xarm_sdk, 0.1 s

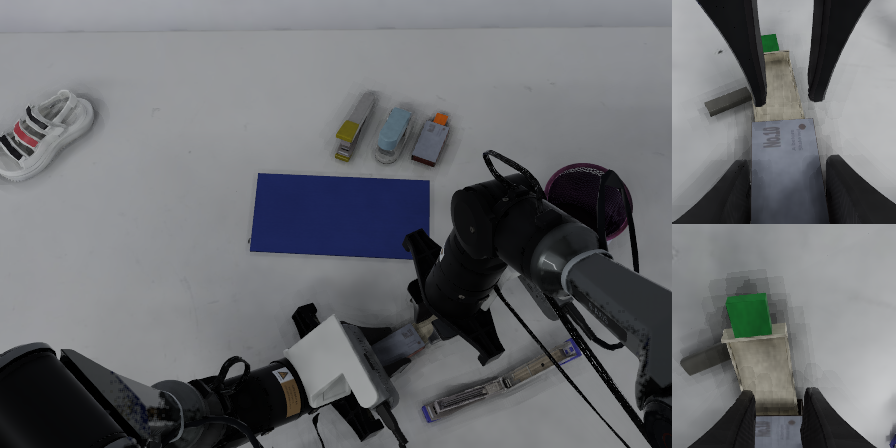R 294 -94 33, -8 15 -98, -87 -49 0, 18. L 269 -46 15, 43 -78 -46, -88 -48 0, 31. Camera 1 8 868, 44 0 -90, -1 -100 0
right.set_servo_cartesian([293.8, -93.7, 33.5, -179.8, 10.0, -60.8])
right.set_gripper_position(177)
left.set_servo_cartesian([269.1, -46.1, 14.6, -179.6, -62.3, -61.6])
left.set_gripper_position(295)

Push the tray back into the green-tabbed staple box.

right.set_servo_cartesian([293.8, -93.7, 33.5, -179.6, 10.0, -60.7])
right.set_gripper_position(193)
left.set_servo_cartesian([269.0, -46.2, 14.6, -179.6, -62.3, -61.6])
left.set_gripper_position(234)
